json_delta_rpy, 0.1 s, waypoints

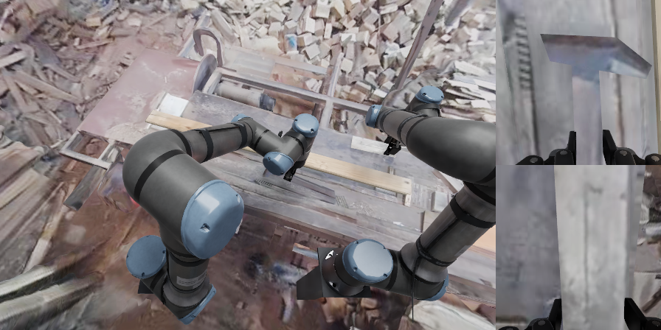R 496 -558 30, -1 0 -100, 96 -28 -1, 60. L 336 -130 63, 0 0 -100, 92 -39 0, 27. Camera -153 40 991, 50 -1 -87, 1 -100 2

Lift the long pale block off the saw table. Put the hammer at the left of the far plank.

{"right": {"position": {"x": -0.2, "y": 0.1, "z": 42.4}, "grip": 0.23}, "left": {"position": {"x": 0.0, "y": 0.0, "z": 34.1}, "rotation": {"roll": 0.1, "pitch": -0.2, "yaw": -0.1}, "grip": 0.00}}
